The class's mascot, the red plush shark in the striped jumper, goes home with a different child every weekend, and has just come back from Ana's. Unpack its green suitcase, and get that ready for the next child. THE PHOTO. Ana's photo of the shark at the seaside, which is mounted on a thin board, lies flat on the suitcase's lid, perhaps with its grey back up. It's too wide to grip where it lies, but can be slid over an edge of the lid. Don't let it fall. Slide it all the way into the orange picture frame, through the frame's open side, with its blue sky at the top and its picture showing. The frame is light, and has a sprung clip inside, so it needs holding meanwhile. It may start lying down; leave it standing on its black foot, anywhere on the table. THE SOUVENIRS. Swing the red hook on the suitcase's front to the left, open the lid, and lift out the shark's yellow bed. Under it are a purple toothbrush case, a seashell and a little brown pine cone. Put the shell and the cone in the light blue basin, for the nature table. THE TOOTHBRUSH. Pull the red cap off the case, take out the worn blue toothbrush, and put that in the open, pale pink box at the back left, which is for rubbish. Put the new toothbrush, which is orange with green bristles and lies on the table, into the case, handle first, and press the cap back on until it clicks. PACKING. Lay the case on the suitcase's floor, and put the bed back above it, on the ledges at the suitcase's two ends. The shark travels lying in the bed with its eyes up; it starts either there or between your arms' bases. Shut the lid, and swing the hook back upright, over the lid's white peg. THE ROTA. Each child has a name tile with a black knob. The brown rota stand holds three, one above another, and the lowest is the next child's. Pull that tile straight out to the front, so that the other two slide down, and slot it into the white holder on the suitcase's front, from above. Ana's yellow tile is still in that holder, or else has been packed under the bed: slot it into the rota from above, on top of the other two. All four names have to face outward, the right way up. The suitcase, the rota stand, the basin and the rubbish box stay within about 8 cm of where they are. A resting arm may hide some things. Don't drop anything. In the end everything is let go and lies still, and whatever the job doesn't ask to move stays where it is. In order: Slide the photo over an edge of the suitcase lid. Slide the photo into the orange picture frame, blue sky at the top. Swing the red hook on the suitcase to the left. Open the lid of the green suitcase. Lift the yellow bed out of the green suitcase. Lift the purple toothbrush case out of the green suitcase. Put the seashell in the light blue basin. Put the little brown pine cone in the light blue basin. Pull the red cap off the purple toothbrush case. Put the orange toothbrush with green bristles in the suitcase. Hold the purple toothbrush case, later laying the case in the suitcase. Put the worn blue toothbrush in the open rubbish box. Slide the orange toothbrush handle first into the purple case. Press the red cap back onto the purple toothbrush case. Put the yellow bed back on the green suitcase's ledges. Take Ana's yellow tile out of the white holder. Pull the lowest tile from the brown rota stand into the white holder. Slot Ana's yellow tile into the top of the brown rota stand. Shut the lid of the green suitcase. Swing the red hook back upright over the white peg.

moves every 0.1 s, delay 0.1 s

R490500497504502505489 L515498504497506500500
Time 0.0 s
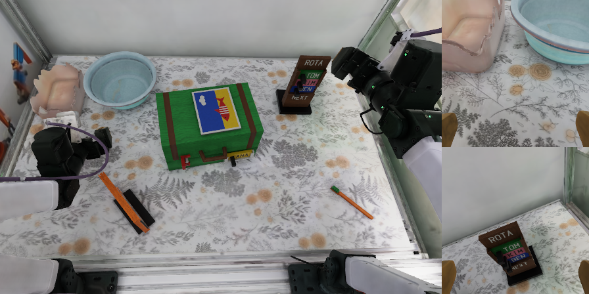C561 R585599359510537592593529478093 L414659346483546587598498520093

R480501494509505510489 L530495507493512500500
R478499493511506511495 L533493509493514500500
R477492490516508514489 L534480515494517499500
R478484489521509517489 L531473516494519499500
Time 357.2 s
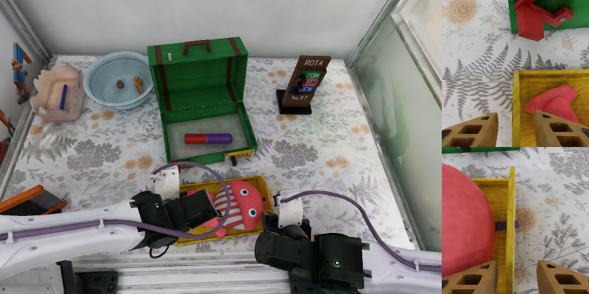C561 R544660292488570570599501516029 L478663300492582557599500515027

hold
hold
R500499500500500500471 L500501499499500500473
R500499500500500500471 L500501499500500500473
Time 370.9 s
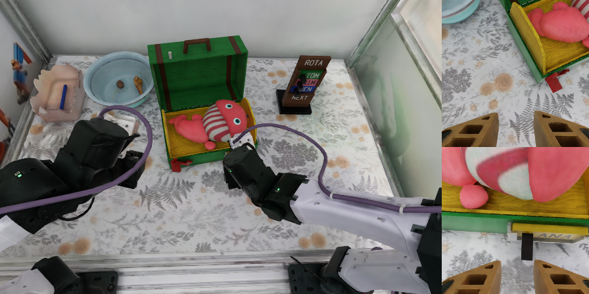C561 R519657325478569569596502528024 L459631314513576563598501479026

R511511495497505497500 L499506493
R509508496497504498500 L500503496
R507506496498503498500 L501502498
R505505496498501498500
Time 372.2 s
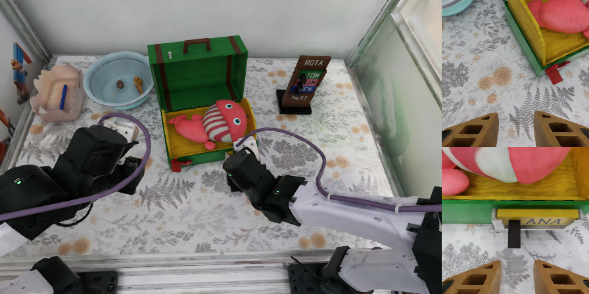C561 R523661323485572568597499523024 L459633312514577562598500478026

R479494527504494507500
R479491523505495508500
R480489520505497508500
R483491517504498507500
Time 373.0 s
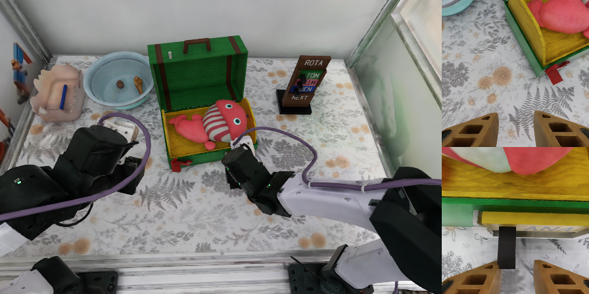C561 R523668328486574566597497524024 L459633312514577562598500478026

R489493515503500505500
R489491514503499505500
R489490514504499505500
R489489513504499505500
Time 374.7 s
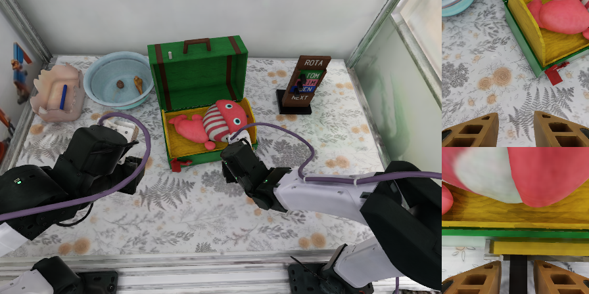C561 R520667332483571568597500524024 L459633312514577562598500478026

R501500499500500500476
R501500499500500500489
R500500499500500500489
R500501499500500500489
R503494495498500499490
R507488492496500497490
R508483491496500497490
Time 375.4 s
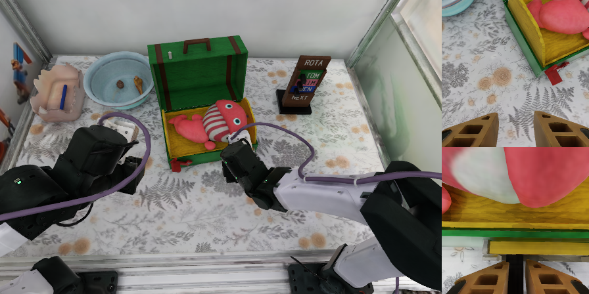C561 R520667332484571568597500524012 L459633312514577562598500478026

R508478491497500497490
R507472494500499498490
R505468497502499499490
R519470494505500500490
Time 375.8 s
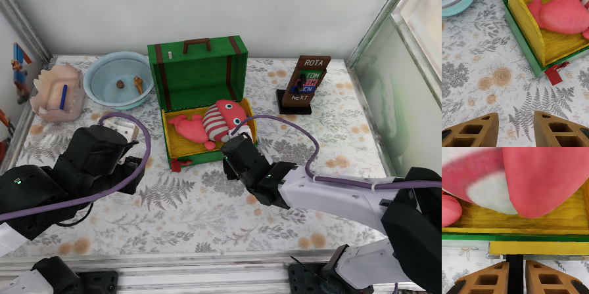C561 R520661332484572568597499524012 L459633312514577562598500478026

R533473492508501501490
R546481494511502502490
R552492496512503502490
R539496499511502502490
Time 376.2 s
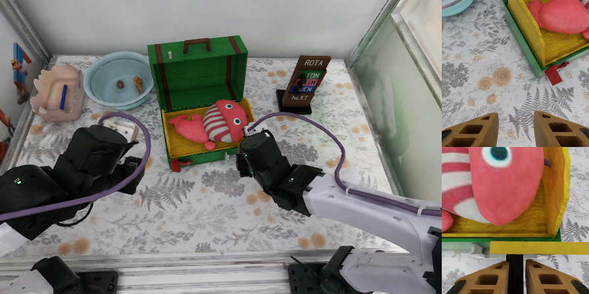C561 R530653331484566574598500522012 L459633312514577562598500478026

R530495510514502503490
R527493519517503504490
R528495523518505505490
R524502527516504504490
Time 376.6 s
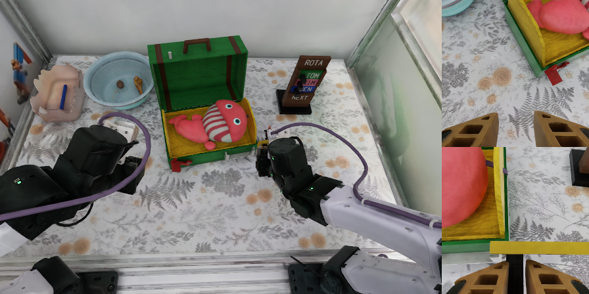C561 R542654335488558581599500515012 L459633312514577562598500478026

R518508531515503503490
R515510532514502502490
R516512527513502502490
R517509522513502503490
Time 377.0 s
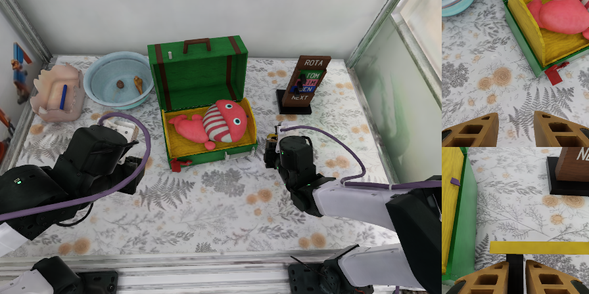C561 R550661345493551586600499508012 L459633312514577562598500478026

R517509517511503502490
R510502510509501502490
R503502503507499501490
R500503499505499501490
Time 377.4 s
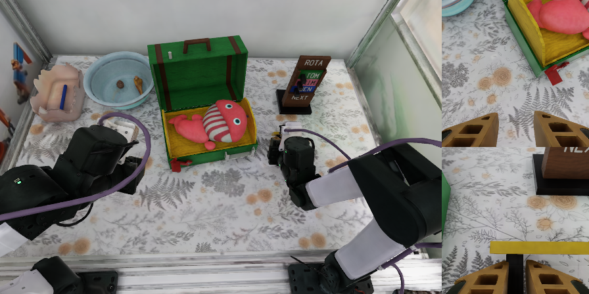C561 R555667351497546589600500504012 L459633312514577562598500478026

R500509496
R502512493501499500490
R502510493
R502508493500499500490
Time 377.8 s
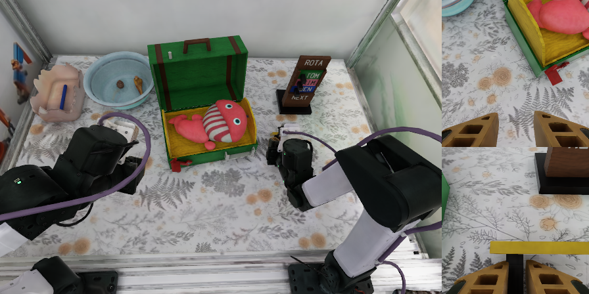C561 R555670351496545589600500505012 L459633312514577562598500478026

R502507494
R502507496
R501508497
R501506497
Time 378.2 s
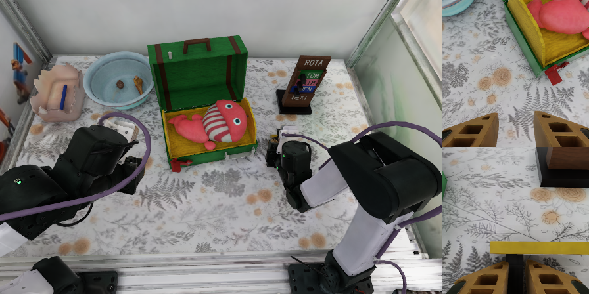C561 R555673351496546589600500505012 L459633312514577562598500478026

R501501498
R501501497
R501501496
R501501496
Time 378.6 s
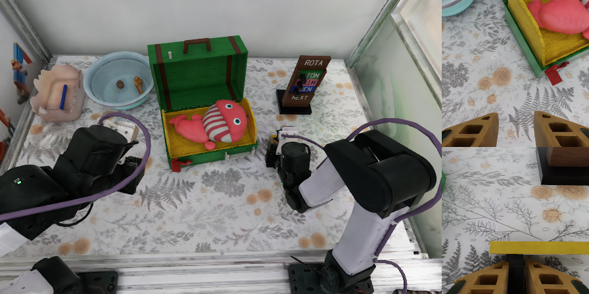C561 R555674351496545589600500505012 L459633312514577562598500478026

R501501496
R501501496
R501501496
R502501496
R501501497
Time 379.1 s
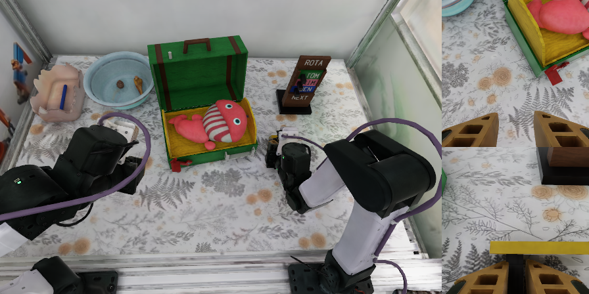C561 R555674351495545589600500505012 L459633312514577562598500478026

R501501498
hold
hold
R500501500499501500519
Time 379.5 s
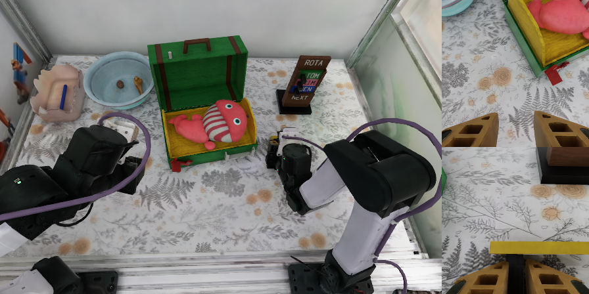C561 R555674350495545589600500505012 L459633312514577562598500478026

R500501500499501500519
R500501500499501500515
hold
hold
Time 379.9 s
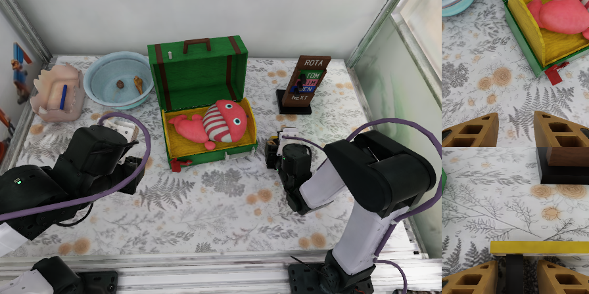C561 R555674350495545589600500505029 L459633312514577562598500478026

hold
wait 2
R502502498498502500500
R504502495497503500500
R506502481495503499500
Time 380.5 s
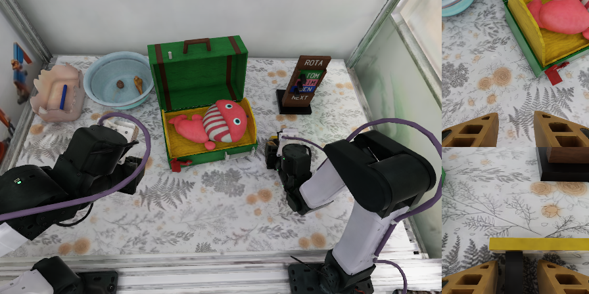C561 R555674350495546589600500505029 L459633312514577562598500478026

R507502467492503497500
R505496465492500496500
R502489473494497496500
R506475505498497497500
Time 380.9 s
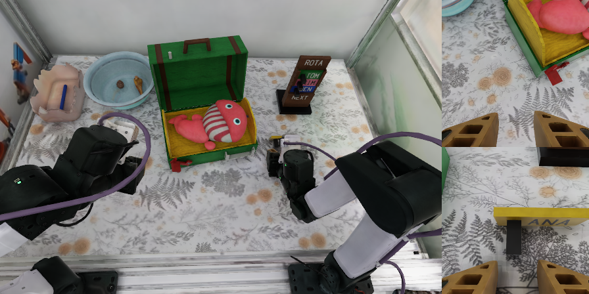C561 R556673343495551586600499506029 L459633312514577562598500478026

R509466529500497498500
R511471542499497498500
R511475546499497499500
R507486534497496498500
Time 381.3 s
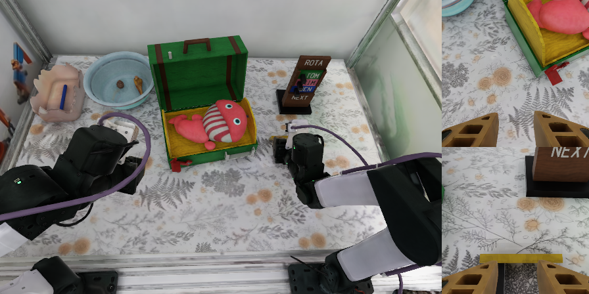C561 R559663352497549587600499504029 L459633312514577562598500478026

R507491531495495498500
R508494533494495499500
R509494533494495499500
R514481539500498500500
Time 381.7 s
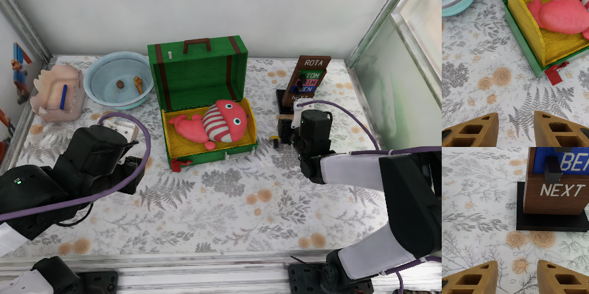C561 R563658363497550586600499505029 L459633312514577562598500478026

R518471543505500501500
R515474535505499501500
R510481525503498500500
R502493512500497499500
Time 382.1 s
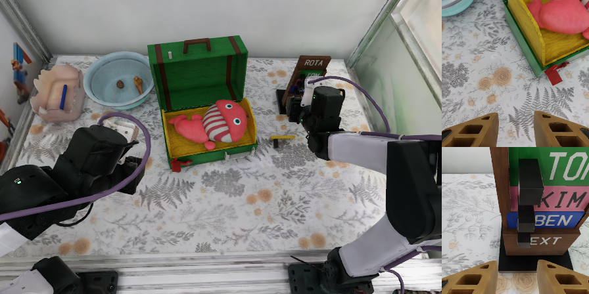C561 R569649376498546589600500502029 L459633312514577562598500478026

R498501506499497499500
R498502505499497499500
R498501505
R498500505
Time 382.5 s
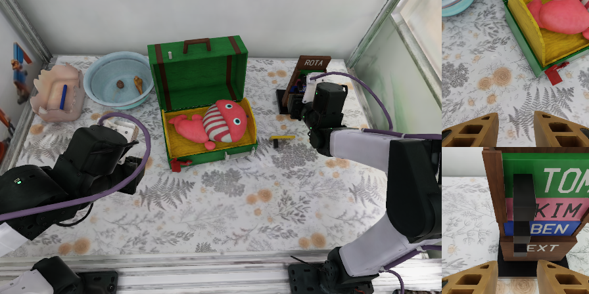C561 R569648376498547588600500503029 L459633312514577562598500478026

R499499506
R499498505
R500498504
R501498502
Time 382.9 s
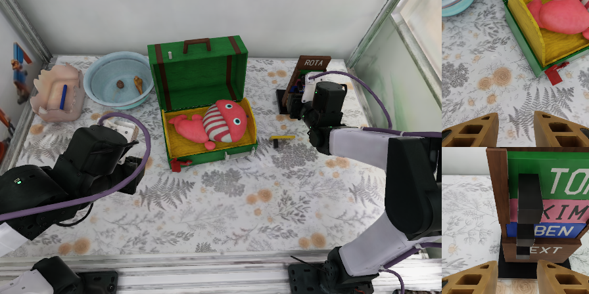C561 R569649377496547588600500504029 L459633312514577562598500478026

hold
hold
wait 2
R502500509502501501500
R503500515504501501500
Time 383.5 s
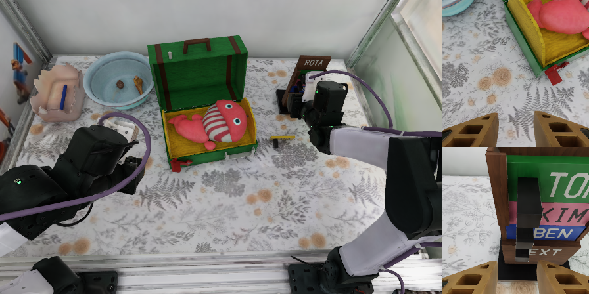C561 R569649378496547588600499505029 L459633312514577562598500478026

R504499519505501501500
R503495516506501501500
R502493513506501501500
R501493511505501501500
